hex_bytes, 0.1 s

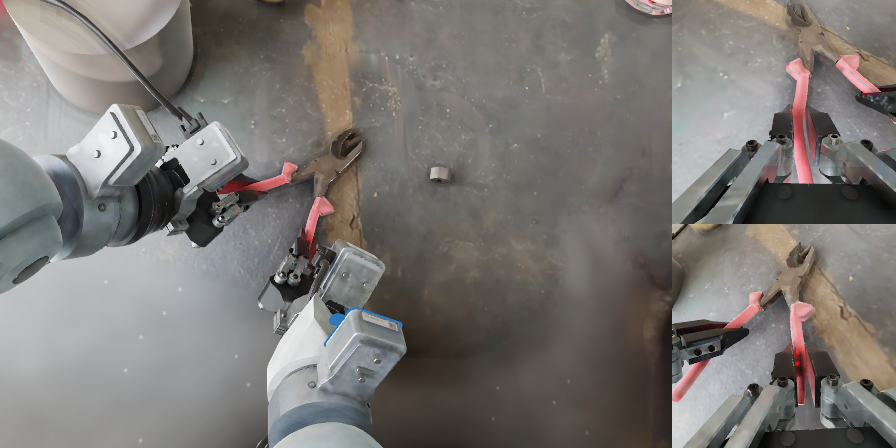R 82 675 115, 4 71 70, 92 24 -30, 10. L 32 677 162, 63 74 25, 53 -16 -83, 11. Camera 689, 16 97 19, 99 -16 0

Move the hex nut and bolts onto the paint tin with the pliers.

7FB7EB8027B981F839FFF7F881980283480F7CCFFF
